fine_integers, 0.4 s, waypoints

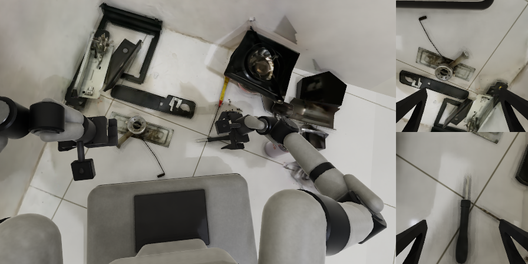R 340 -193 66, -9 59 -80, 99 13 -1, 88. L 303 180 276, -1 -3 -100, -3 100 -3, 89. Camera 142 -18 937, 24 -10 -97, -9 -99 8
34049,-19260,6579,-17191,-19515,-5550,8828,30287,17975,27645,508,-31285,407,8935

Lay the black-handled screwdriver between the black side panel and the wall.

33726,-22345,4397,-16733,-20014,-5323,8959,30287,17975,27645,508,-31285,407,8935
